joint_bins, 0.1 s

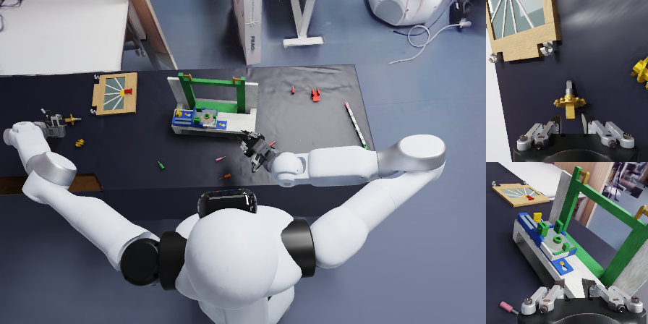R joints 29 32 -88 137 80 -17 42, 440 -41 174, 72 43 -54, 64 -71 29, 25. L joints 152 39 -45 -28 -42 -33 9, 639 716 46, 62 8 -78, -79 10 -61, 29. Camera -28 -21 1167, 34 -2 -94, -9 -100 -1

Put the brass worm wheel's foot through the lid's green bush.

128 128 128 128 128 128 128 71 134 129 125 135 125 125 130 85
